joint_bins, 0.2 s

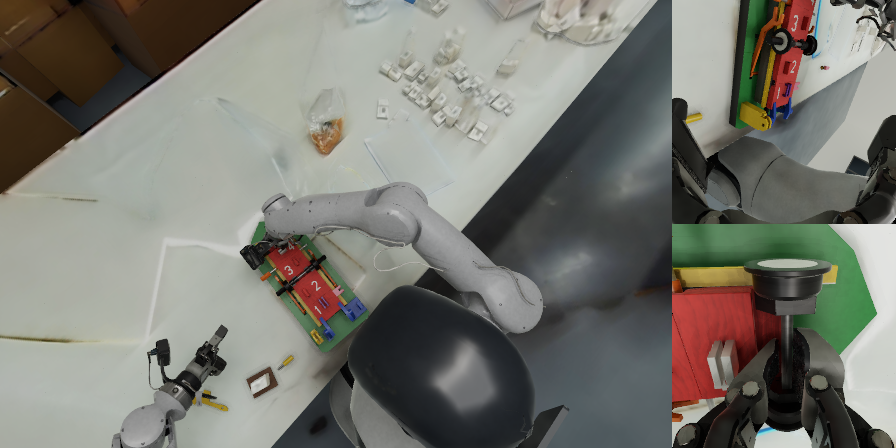R joints 28 -94 -63 -61 19 -32 28, 544 -35 87, 17 19 -97, 98 -13 14, 9. L joints -61 -24 75 -100 -77 -7 -50, 408 244 242, 19 -78 -59, 15 -57 81, 119. Camera 209 44 1186, 20 -22 -95, -74 -68 0

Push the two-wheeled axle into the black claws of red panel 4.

128 128 128 128 128 128 128 43 128 128 128 128 128 128 128 255
